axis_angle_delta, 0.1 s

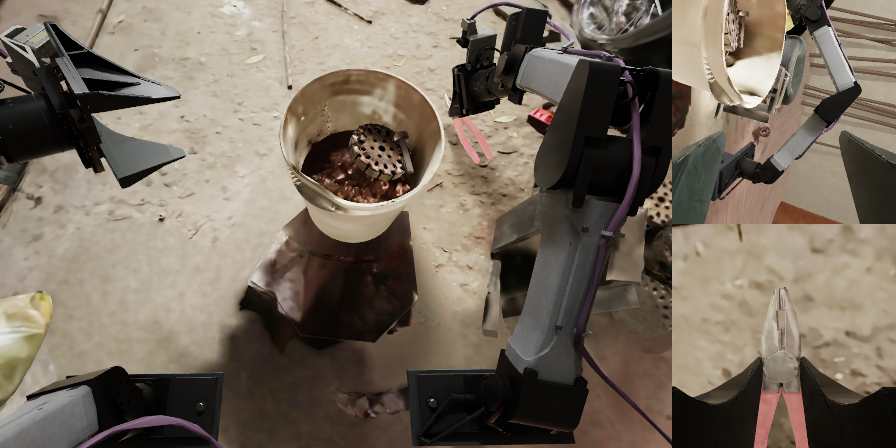R 576 -308 72, 54 23 -81, 33 -94 -5, 27. L 309 159 378, 54 -77 -33, 18 -28 94, 86. Camera 72 -21 696, 35 -2 -94, -1 -100 1

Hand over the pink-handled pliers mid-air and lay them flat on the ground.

right position: 0.3 1.2 13.0; rotation: 0.69 -0.73 0.03 13.1; gripper: 0.0
left position: 0.1 0.1 -0.3; rotation: 0.00 1.00 0.00 0.5; gripper: 8.7
